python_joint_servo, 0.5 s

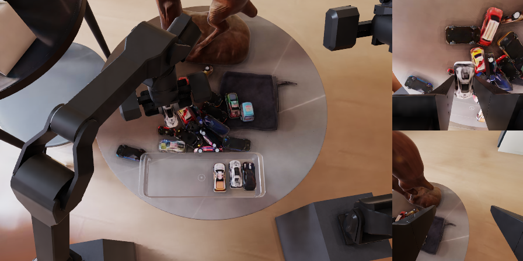R joints 0 69 73 -43 -1 0, 351 -305 284, 77 2 -63, 2 -100 -1, 86. L joints -39 122 104 -73 0 -45, 316 54 80, -1 0 -100, 11 -99 0, 24. Camera 15 40 748, 34 -6 -94, -17 -99 0
right.servo_j([0.003, 1.211, 1.281, -0.759, -0.024, -0.005])
right.gripper.move(0.086)
left.servo_j([-0.674, 2.122, 1.812, -1.271, 0.001, -0.786])
left.gripper.move(0.024)

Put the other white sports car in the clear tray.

left.servo_j([-0.807, 2.006, 1.650, -1.223, -0.012, 0.202])
left.gripper.move(0.000)
